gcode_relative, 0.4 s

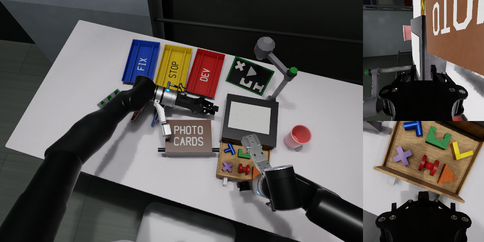R 303 -187 74, 17 5 -98, 42 -91 2, 0. L 521 -30 66, 4 -97 -24, -1 24 -97, 26. Camera 151 -11 855, 36 9 -93, 24 -97 0

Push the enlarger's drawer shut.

T1 G91 G1 X11.7 Y-0.5 Z-39.0 A2.3 B-2.8 C-7.8 S0.0
T2 G91 G1 X0.0 Y-0.2 Z0.2 A-0.2 B0.0 C0.0 S26.4
